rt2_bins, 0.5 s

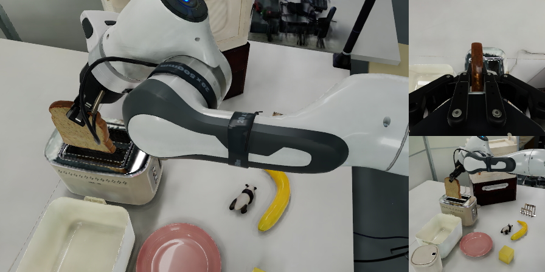R 867 -22 340, 65 7 -76, 10 -99 -1, 18. Camera 512 283 820, 18 -55 -82, -95 -30 0

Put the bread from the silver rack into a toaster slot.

0 128 128 128 127 128 130 206
